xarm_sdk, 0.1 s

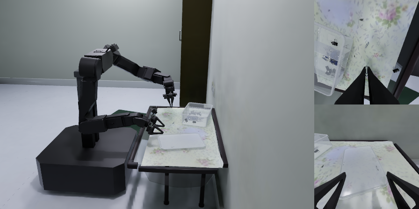R 438 -217 105, 93 1 -37, 2 -100 1, 99. L 465 159 119, 15 -17 -97, -98 -17 -13, 6. Camera 598 -1754 828, -12 93 -34, 99 12 0
right.set_servo_cartesian([438.1, -217.0, 104.6, 178.6, -68.3, 2.4])
right.set_gripper_position(843)
left.set_servo_cartesian([465.3, 159.3, 119.0, -172.6, -10.8, -81.6])
left.set_gripper_position(47)

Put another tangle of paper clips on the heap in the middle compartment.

right.set_servo_cartesian([437.4, -217.5, 101.9, 178.8, -68.3, 2.3])
left.set_servo_cartesian([503.6, 179.5, 129.2, -170.3, -8.4, -84.3])
left.set_gripper_position(12)
